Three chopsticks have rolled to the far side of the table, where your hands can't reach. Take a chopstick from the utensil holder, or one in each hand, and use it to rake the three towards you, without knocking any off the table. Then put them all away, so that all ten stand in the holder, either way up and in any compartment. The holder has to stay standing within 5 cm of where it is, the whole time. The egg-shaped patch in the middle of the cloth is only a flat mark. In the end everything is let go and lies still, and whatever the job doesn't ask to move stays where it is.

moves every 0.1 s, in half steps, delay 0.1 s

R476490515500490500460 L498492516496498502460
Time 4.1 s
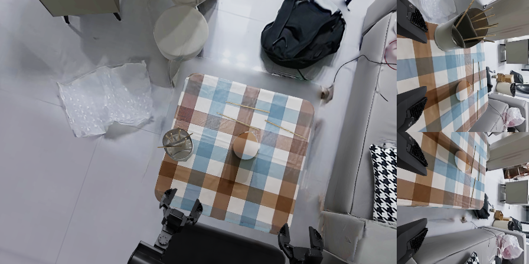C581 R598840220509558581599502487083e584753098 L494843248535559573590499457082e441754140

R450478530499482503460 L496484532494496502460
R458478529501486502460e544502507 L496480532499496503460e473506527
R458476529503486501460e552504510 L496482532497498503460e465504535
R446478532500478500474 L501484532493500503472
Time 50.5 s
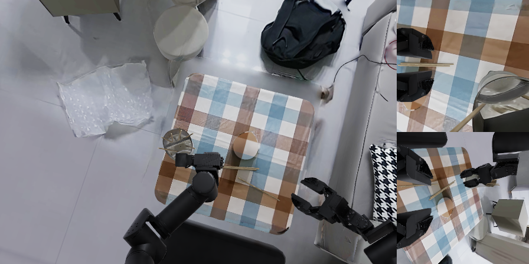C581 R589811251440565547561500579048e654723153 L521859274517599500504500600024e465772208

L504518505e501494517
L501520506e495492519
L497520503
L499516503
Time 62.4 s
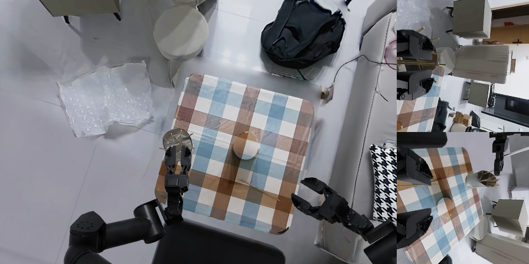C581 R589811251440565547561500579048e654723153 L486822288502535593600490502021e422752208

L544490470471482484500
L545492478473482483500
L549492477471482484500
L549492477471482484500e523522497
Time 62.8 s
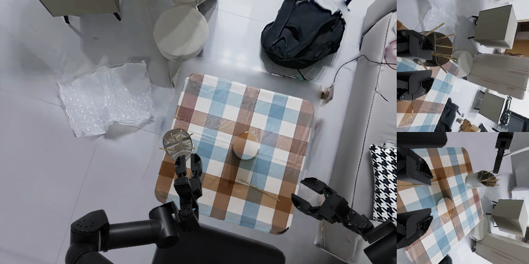C581 R589811251440565547561500579048e654723153 L495821279494558581596481521021e424753210

L550490478473482483500e525526493
L543502475470480482500
L548510475469482483500
L550518480471482484500
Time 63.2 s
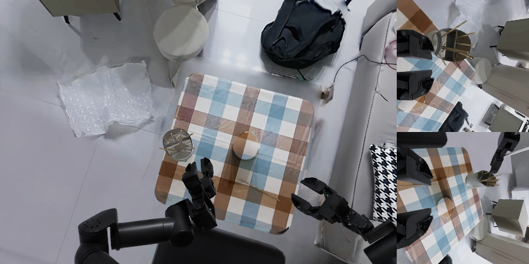C581 R589811251440565547561500579048e654723153 L505821274492575565589477538021e431758210

L555524485473482483500
L551538487472482486500e557538491
L550544489472482486500e560536487
L530534489481488491500
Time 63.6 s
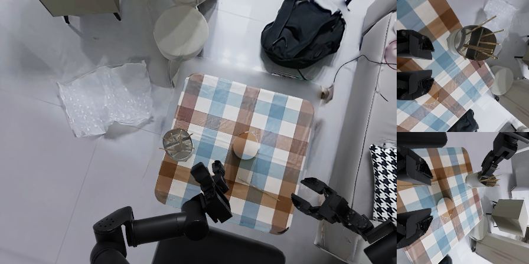C581 R589811251440565547561500579048e654723153 L515827271493586550582476552021e440764210

L530534489482488493500
L540546487476484489500
L534534494483488490500
L531532497483488490500
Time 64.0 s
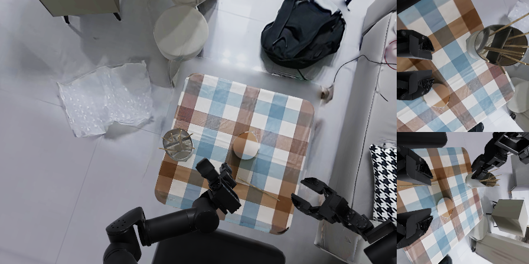C581 R589811251440565547561500579048e654723153 L523836267496594535574479564021e450769209

L542544491477486488500
L535532496483488492500
L533532496483488490500
L543542492477484488500
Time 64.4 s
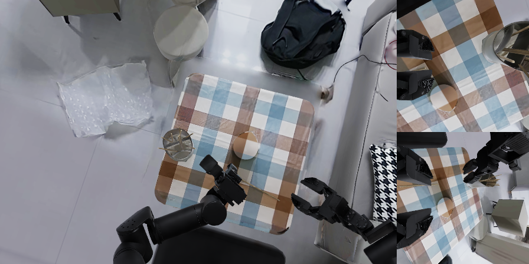C581 R589811251440565547561500579048e654723153 L530843265500597522567483572021e457771209

L533534495482488493500
L534532494481488491500
L543542492477486488500e540496522
L534532494483490490500e528492525
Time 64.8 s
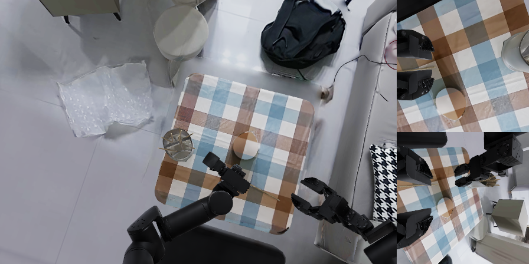C581 R589811251440565547561500579048e654723153 L538852263507600507559490581021e465772209

L530530498486490493500
L533534495483488492500
L532532493483490492500
L522520499489494494500e519490524
